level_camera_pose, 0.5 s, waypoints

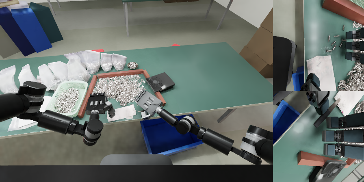R 57 770 466, 26 95 19, 13 16 -98, 10, tips -111 -72 125, -93 -90 114, -64 -102 117, -43 -122 111. L -193 764 444, 12 97 -20, -71 22 67, 105, tips -111 47 142, -152 164 132, -128 186 132, -101 204 124. Base. Camera 808, 0 77 63, 100 0 0
R514693366526595519513516402010t500500500i500500500m500500500r500500500 L452691361512597480429522567105t500500500i500500500m500500500r500500500 B500500500

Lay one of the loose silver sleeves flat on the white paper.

R514692366526595519513516402009 L450694361512597480428522566105m499501500 B500500501
